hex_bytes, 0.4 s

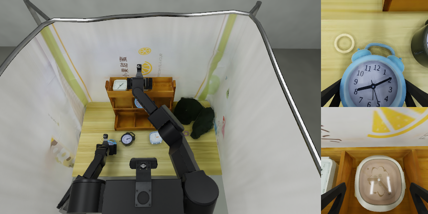R -99 949 739, -1 81 58, 100 0 2, 99. L -327 1315 464, 1 86 52, 100 -1 0, 86. Camera 1355, 2 85 52, 100 -3 0

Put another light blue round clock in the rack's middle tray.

7158D053C815A2D7B5000B6A8D64EC8109B37688E0
